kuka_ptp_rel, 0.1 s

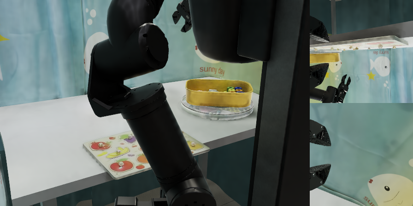R joints -23 -20 29 -112 -79 -16 -78, 593 -217 273, 79 -24 -57, -62 -36 -70, 37. L joints 41 40 -57 -67 127 -27 -94, -16 238 24, 91 -42 0, -3 -5 100, 43. Camera -656 650 465, 81 -48 -34, -51 -86 0

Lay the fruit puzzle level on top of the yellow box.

R: GRIP(38.1)
L: PTP_REL {A1 -0.54, A2 -0.61, A3 -0.02, A4 1.07, A5 0.22, A6 0.73, A7 -0.29}
L: GRIP(42.1)
